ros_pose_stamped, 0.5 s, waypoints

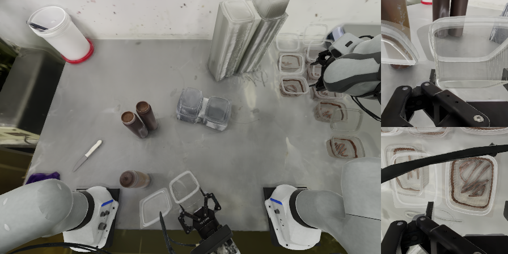R 512 -525 156, 40 -2 -92, -91 3 -40, 87. L 41 10 89, 82 52 -24, 54 -84 4, 82. Camera 70 2 717, 35 0 -94, -1 -100 0
right_pose: {position: {x: 0.5123, y: -0.5245, z: 0.1563}, orientation: {x: -0.679, y: 0.705, z: -0.149, w: 0.142}}
right_gripper: {position: 0.0875}
left_pose: {position: {x: 0.0408, y: 0.0097, z: 0.0891}, orientation: {x: -0.752, y: -0.234, z: -0.595, w: 0.159}}
left_gripper: {position: 0.0824}

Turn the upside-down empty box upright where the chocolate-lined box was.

right_pose: {position: {x: 0.5123, y: -0.5245, z: 0.1563}, orientation: {x: -0.679, y: 0.704, z: -0.150, w: 0.142}}
right_gripper: {position: 0.0876}
left_pose: {position: {x: 0.0287, y: 0.0292, z: 0.0704}, orientation: {x: -0.755, y: -0.228, z: -0.590, w: 0.172}}
left_gripper: {position: 0.0826}
